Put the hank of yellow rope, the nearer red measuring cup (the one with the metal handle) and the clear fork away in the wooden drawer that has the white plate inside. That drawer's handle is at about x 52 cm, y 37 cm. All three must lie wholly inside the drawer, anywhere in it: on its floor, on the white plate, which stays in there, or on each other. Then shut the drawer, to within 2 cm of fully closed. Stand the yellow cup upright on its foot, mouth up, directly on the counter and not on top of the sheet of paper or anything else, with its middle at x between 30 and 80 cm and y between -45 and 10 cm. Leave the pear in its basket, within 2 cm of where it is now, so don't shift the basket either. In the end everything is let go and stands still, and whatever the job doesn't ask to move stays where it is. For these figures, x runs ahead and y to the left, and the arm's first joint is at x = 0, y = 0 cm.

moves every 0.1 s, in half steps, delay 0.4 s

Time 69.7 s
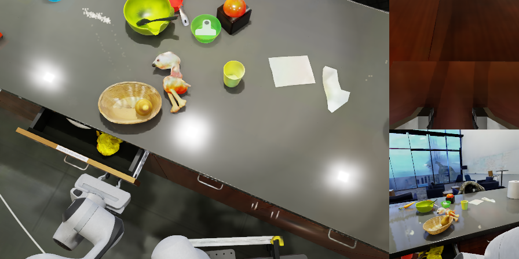C571 R425771295534550580408500539038e425652194

R526502565
R524502559
R523502558
R522502553
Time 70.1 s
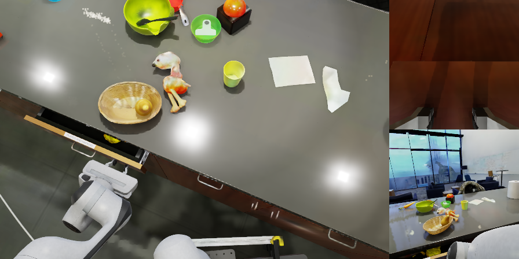C571 R430771308534550579408500539038e422659199

R516502541
R512502529
R494486489500498500532
R482468459502498499532
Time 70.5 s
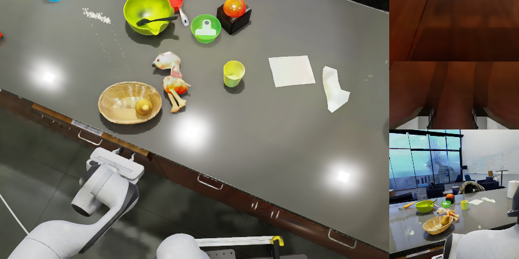C571 R435771320534550579408500539038e419667205

R472448426502500499520
R471440414
R486464448
R499490486
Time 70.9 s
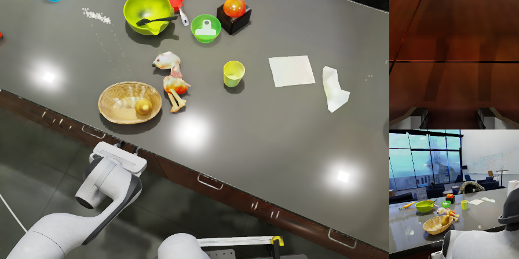C571 R436770323533551580408500538060e419668206

R508508511
R502506506
hold
R499500496
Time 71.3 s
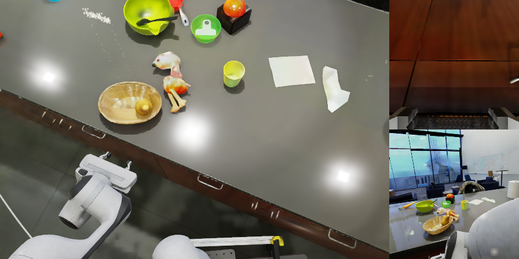C571 R431761310533550580408500538070e424652198

hold
hold
hold
hold
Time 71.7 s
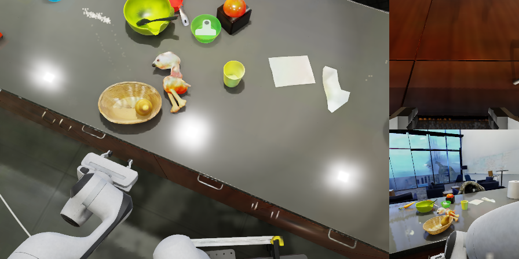C571 R431762312533550580408500538070e424653199

hold
hold
hold
hold
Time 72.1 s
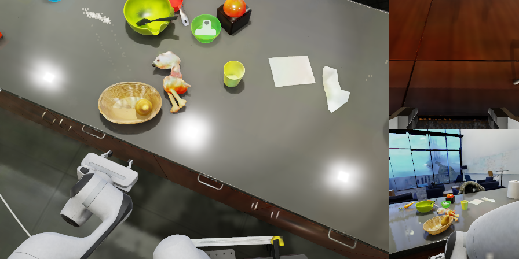C571 R431762311534550580408500539070e424653199

hold
hold
hold
hold
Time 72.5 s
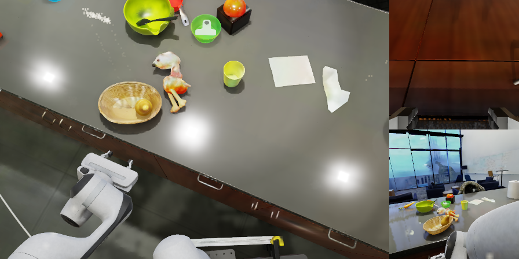C571 R431762311534550580408500539070e424653198

hold
hold
hold
hold
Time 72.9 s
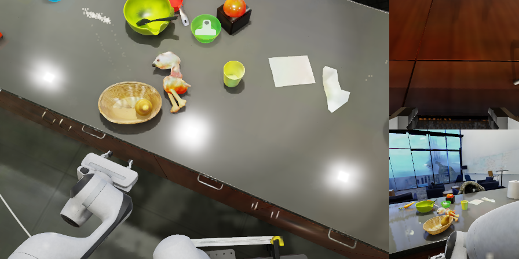C571 R431762311534550580408500539070e424653198

done
